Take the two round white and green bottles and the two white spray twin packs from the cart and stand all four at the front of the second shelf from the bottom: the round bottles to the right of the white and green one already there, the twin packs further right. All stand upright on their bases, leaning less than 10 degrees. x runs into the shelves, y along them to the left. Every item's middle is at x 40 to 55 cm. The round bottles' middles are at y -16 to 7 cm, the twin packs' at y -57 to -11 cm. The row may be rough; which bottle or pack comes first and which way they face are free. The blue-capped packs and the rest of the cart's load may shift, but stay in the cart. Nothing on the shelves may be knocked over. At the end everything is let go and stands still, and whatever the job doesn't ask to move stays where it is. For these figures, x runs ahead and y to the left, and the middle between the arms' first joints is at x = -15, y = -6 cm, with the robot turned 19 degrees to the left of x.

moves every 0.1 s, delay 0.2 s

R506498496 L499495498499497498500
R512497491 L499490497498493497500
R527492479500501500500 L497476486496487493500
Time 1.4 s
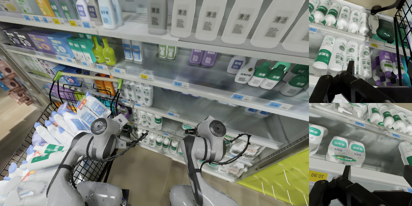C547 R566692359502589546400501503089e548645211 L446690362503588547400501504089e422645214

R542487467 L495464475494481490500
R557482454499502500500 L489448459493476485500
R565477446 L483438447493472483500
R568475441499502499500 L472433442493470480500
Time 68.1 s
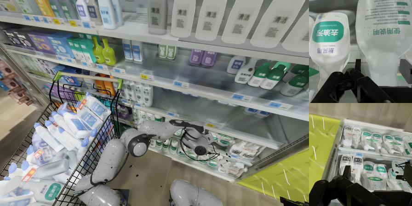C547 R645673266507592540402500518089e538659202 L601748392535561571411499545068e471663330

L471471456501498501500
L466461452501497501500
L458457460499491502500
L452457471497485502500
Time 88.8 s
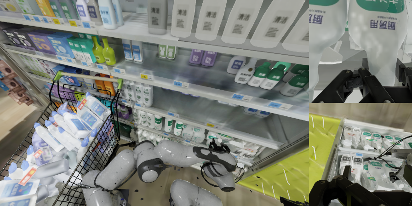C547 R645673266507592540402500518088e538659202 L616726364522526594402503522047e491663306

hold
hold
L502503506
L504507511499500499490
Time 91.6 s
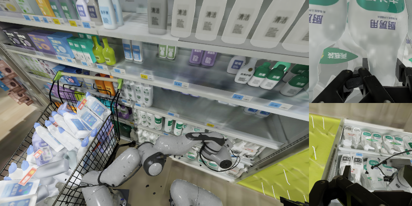C547 R645673266507592540402500518088e538659202 L622742385521551584403500524047e493680314

L509514502495501501490
L509514502495501501490
L508513503496501500490
L505508507
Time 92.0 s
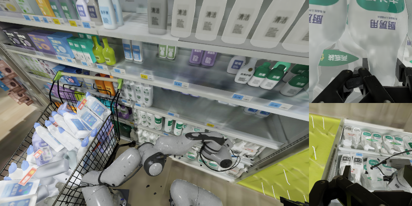C547 R645673266507592540402500518088e538659202 L623743384521552583403500525047e494681314

L503504508
L501503507
L500503505
L499503503
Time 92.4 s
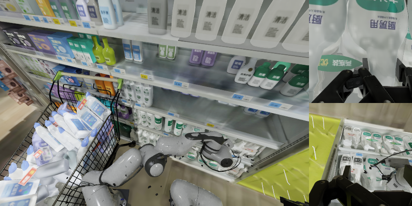C547 R645673266507592540402500518088e538659202 L625745384522554581403500526047e495684314

L499503502
L498503501
L498503501
L498503501
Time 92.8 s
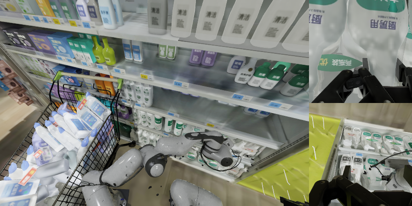C547 R645673266507592540402500518088e538659202 L625745385522554581403500526047e495685314

L498503501
L498503501
L498503501
L498503501
L498503500
L498503500
L499503499
L499503499
L499503499
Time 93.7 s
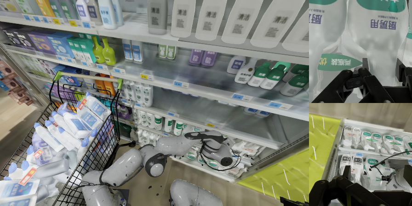C547 R645673266507592540402500518088e538659202 L625745386522554581403501525047e495686314

L499503499500500500521
L499503498500500500521
L499503498500500500521
L497502499501500502514
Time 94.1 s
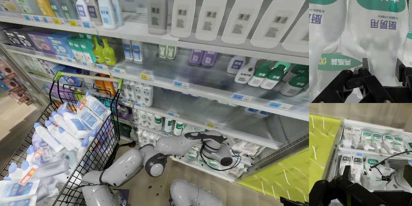C547 R645673266507592540402500518088e538659202 L625745386522554581403502525051e495686314

L498500499501501503505
L498498498501501503500
L498497499501501503500
L498497499501501503500
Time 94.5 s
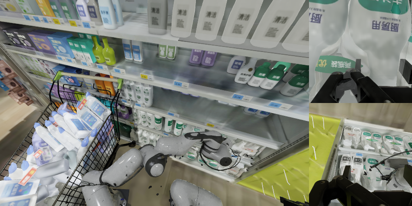C547 R645673266507592540402500518088e538659202 L625746386522555581403503525068e495686314

L498497499501501503500
L498497499
L498497499
L498497499
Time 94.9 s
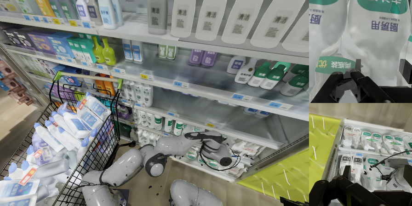C547 R645673266507592540402500518088e538659202 L625746386522555581403502525068e495686314

L496497491
L494497484
L490492470
L486487460
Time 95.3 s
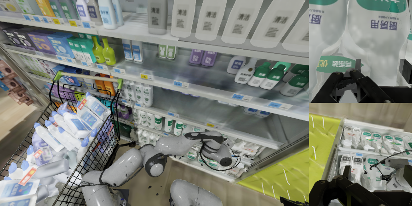C547 R645673266507592540402500518088e538659202 L625746385522554581404500526068e495684314

L481477456
L477470457
L470459468499498498500
L464452479499498498500
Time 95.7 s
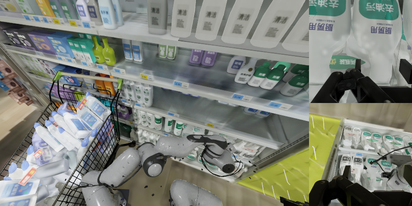C547 R645673266507592540402500518088e538659202 L623742374522554581404499527068e493676313

L463452489499498498500
L464455494
L471466495
L478476494
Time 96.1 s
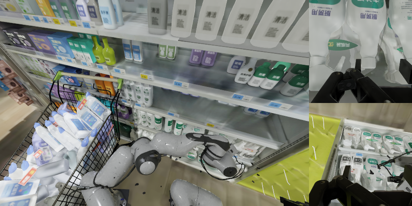C547 R645673266507592540402500518088e538659202 L616728369521554581404499526068e486662313

L487487493498499497500
L494494493498499497500
L499498493498500497500
L502498494498500496500
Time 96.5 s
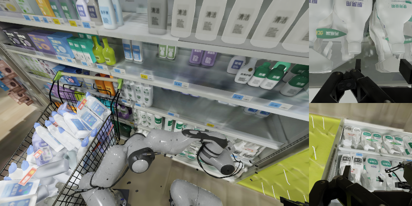C547 R645673266507592540402500518088e538659202 L609721369520554582403497525068e480654313

L504498494498500496500
L505496495498500496500
L505496496498500496500
L504497497498500497500
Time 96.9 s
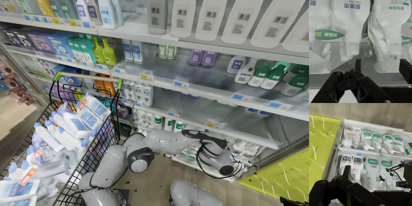C547 R645673266507592540402500518088e538659202 L608721368520554582403498525068e479653313

L503499499
L502501500
L502501500
hold
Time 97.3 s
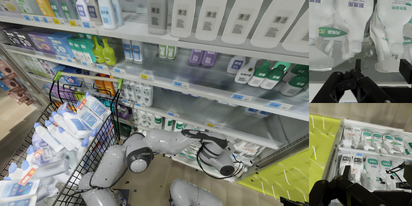C547 R645673266507592540402500518088e538659202 L608720367521554581403501525068e479652313

hold
hold
hold
hold
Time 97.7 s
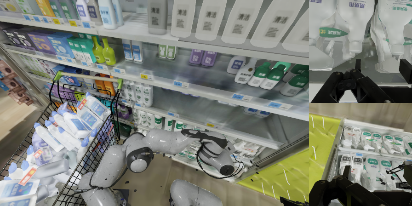C547 R645673266507592540402500518088e538659202 L609720367522555581403501525068e479652313

hold
hold
hold
hold
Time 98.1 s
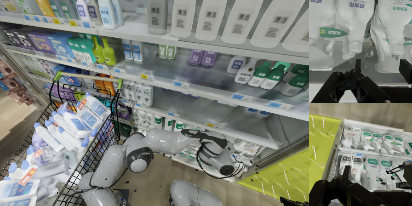C547 R645673266507592540402500518088e538659202 L609720367522555581403501525068e479652313

hold
hold
hold
hold
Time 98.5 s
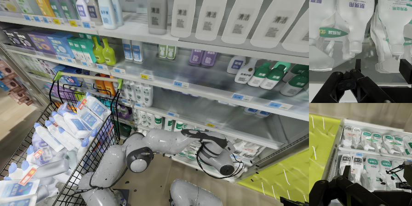C547 R645673266507592540402500518088e538659202 L609720367522555581403501525068e479652313

done
